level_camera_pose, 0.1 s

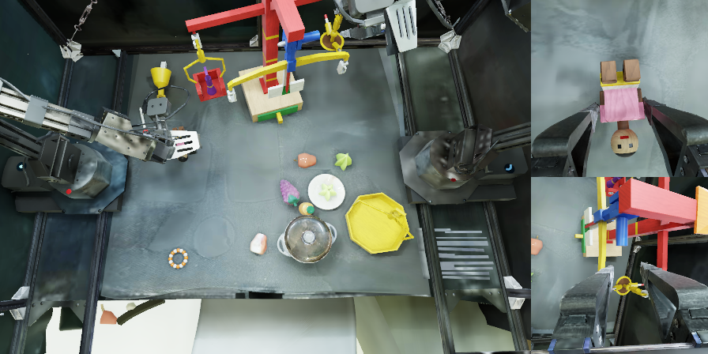R 127 416 396, -57 78 28, -28 -50 82, 27. L -227 785 322, 8 92 40, 98 -14 13, 45. Camera 828, 0 96 29, 100 0 0
R532604349443578528472450582027 L443696331508592540598486513045

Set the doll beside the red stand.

R532604349443578528472450582028 L451693330517594529593475526000
